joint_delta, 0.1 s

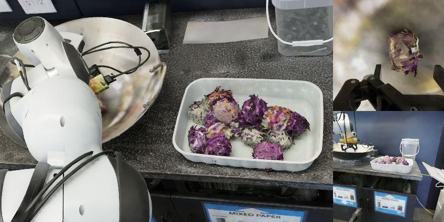R joints 3 57 30 -70 -36 136 4, 762 330 98, 27 11 -96, -58 81 -7, 78. Camera 158 -196 873, 56 29 -78, 20 -96 -21

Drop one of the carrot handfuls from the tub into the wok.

R498497502497502502500500
